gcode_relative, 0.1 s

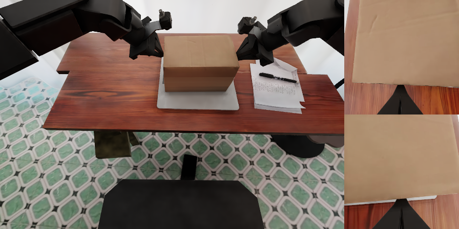R 611 -165 106, 24 57 -79, 96 -3 26, 0. L 617 68 116, 22 -57 -79, -96 1 -27, 0. Base. Camera 220 22 432, 50 2 -87, 1 -100 -1

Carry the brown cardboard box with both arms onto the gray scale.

T1 G91 G1 X-1.3 Y-1.2 Z0.5 A0.6 B-0.1 C0.6 S34.0
T2 G91 G1 X0.0 Y5.2 Z0.4
M100 (base) 0.1 0.0 0.0
